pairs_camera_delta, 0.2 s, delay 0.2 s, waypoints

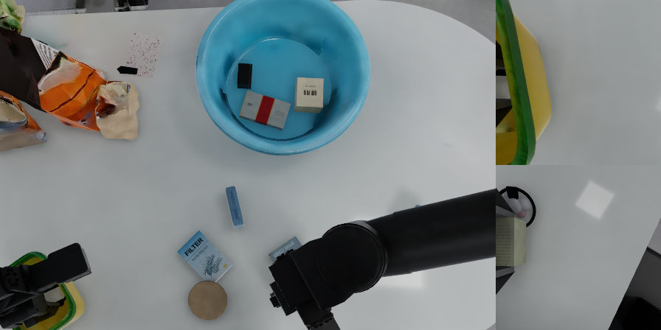R 87 218 793, 6 26 96, -88 47 -7, 49. L -351 230 773, 0 30 95, 43 86 -27, 30. Camera 848, 0 -30 -95

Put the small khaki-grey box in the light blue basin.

R: rotation rx=-0.2 ry=+0.0 rz=+0.2 grip=-8 | L: position x=+1 y=-22 z=-69 rotation rx=-0.1 ry=+0.1 rz=+0.6 grip=-1
